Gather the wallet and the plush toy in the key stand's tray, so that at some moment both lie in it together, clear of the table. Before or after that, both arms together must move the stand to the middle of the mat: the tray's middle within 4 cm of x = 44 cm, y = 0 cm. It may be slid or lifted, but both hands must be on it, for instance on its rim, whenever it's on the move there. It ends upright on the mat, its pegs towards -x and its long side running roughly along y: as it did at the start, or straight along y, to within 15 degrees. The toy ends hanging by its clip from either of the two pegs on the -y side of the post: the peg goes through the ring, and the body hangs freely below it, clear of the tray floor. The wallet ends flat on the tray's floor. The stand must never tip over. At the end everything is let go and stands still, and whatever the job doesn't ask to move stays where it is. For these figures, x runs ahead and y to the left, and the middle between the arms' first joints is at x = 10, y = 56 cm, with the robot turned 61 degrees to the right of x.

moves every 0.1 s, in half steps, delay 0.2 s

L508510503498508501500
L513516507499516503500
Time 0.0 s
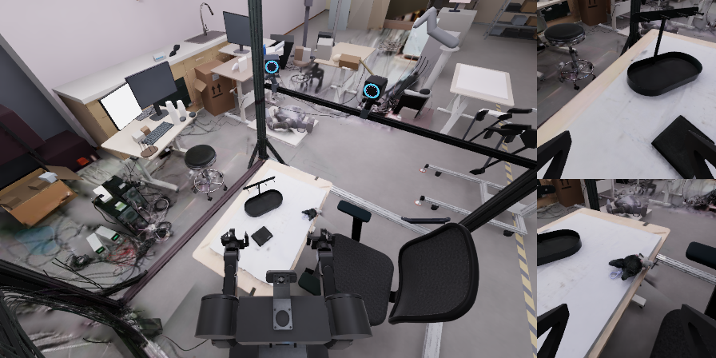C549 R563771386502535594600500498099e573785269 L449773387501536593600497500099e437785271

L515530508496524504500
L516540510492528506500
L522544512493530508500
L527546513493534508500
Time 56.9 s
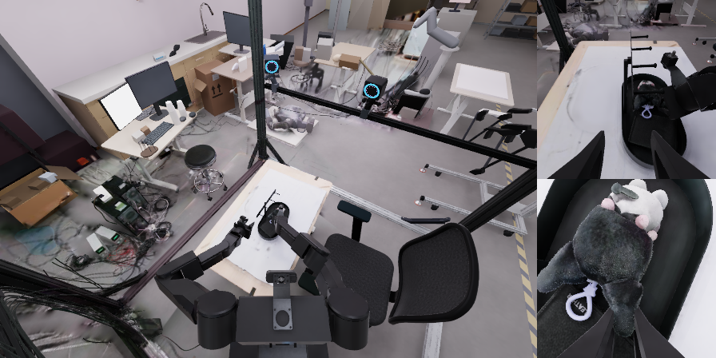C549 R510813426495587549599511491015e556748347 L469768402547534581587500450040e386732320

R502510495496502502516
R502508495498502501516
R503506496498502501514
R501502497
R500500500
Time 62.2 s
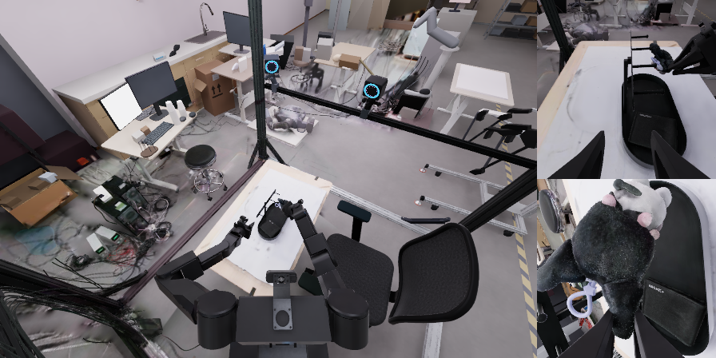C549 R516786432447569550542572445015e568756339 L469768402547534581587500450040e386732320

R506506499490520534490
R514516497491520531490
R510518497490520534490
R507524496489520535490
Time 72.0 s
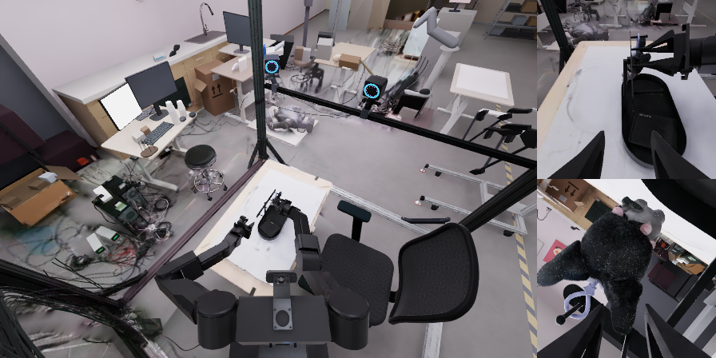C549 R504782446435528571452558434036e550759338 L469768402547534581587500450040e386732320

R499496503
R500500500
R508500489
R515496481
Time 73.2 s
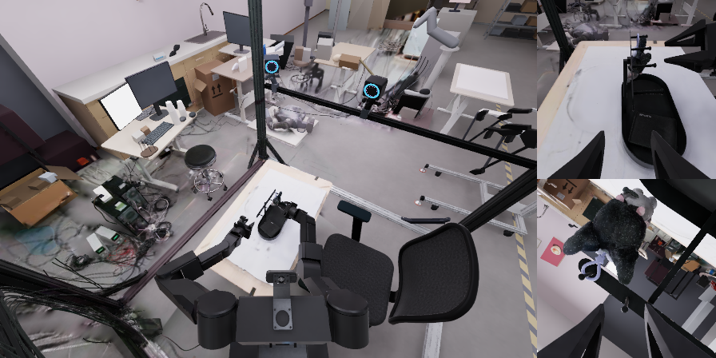C549 R513775435434528569454558433036e552768328 L469768402547534581587500450040e386732320

R546498477
R540496482
R534498483
R530500485
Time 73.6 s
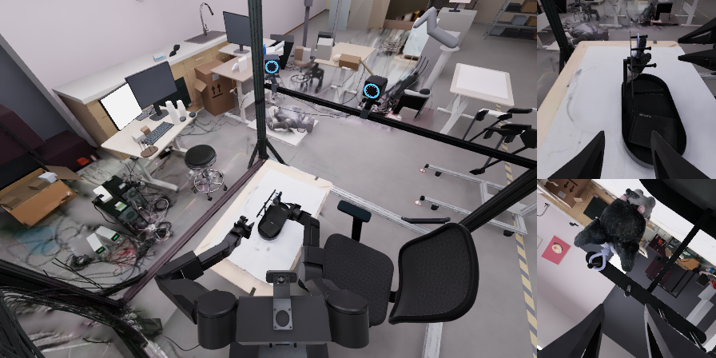C549 R517773431434527570454558433036e553770325 L469768402547534581587500450040e386732320

R532502484
R533502486
R530504485
R529504487
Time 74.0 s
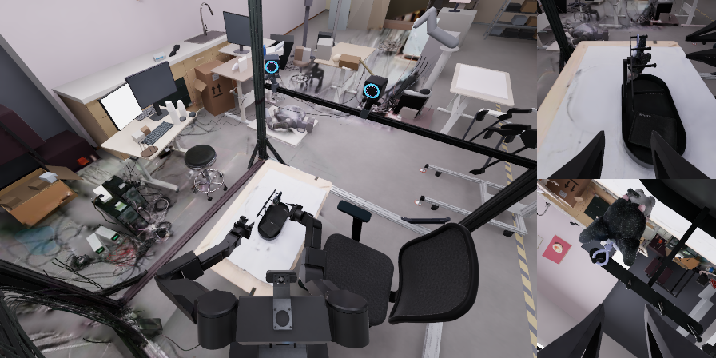C549 R519772429434527570454558433036e554771324 L469768402547534581587500450040e386732320

R524506490
R521506494e497506490
R519508493e497506490
R516506496
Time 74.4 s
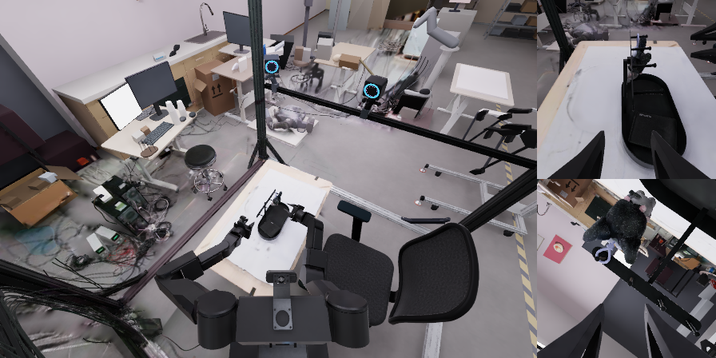C549 R521772428433527570454558433036e554771323 L469768402547534581587500450040e386732320

R504504496
R504504494
R504506494
R503504496
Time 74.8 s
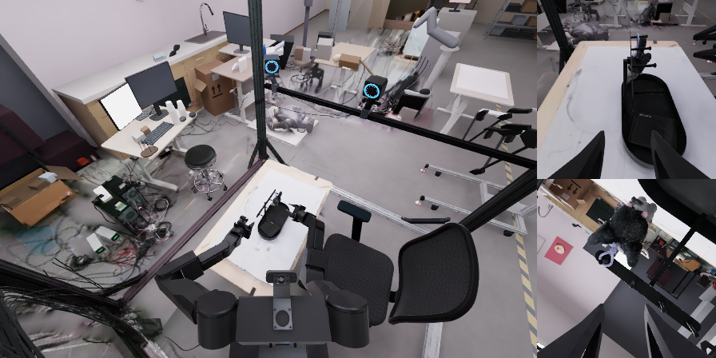C549 R523772428435527571453559434036e554772322 L469768402547534581587500450040e386732320

hold
hold
hold
hold
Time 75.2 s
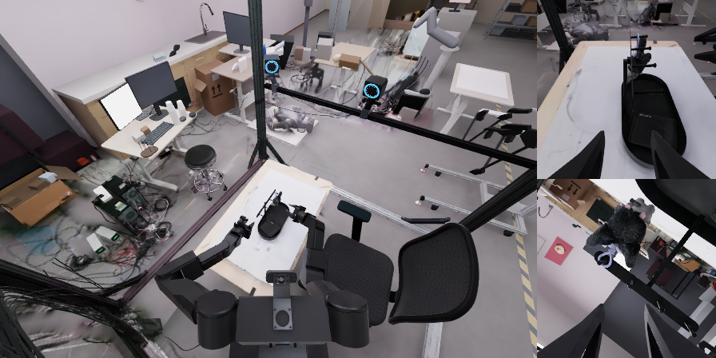C549 R523773427435527571453559434036e554772322 L469768402547534581587500450040e386732320

hold
hold
hold
hold
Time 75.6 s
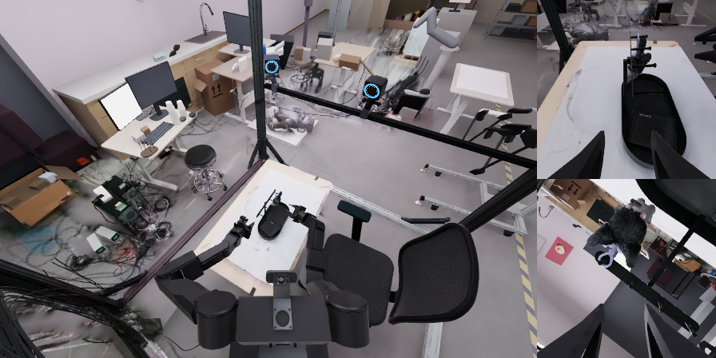C549 R523773427435527571453559434036e554772322 L469768402547534581587500450040e386732320

hold
hold
hold
hold
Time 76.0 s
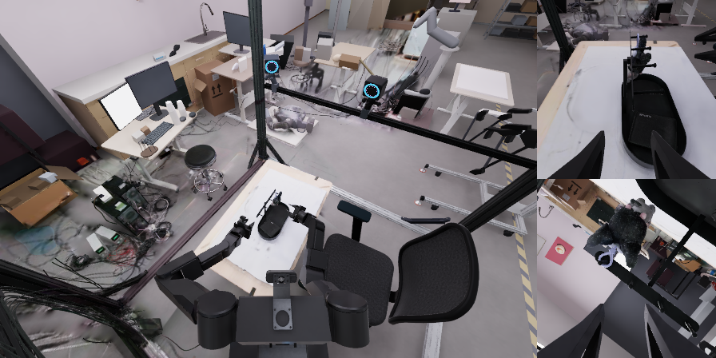C549 R523773427435527571453559434036e554772322 L469768402547534581587500450040e386732320

hold
hold
hold
hold
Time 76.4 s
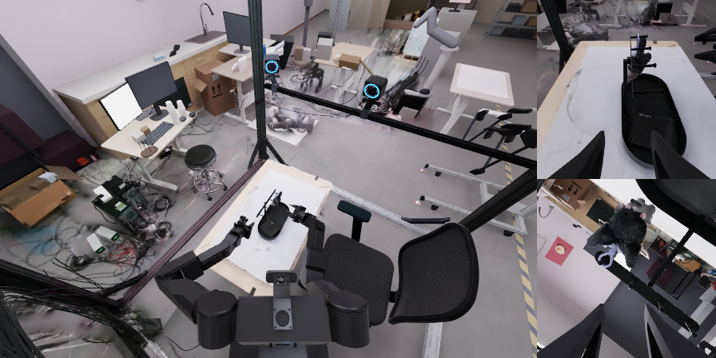C549 R523773427435527571453559434036e554772322 L469768402547534581587500450040e386732320

done
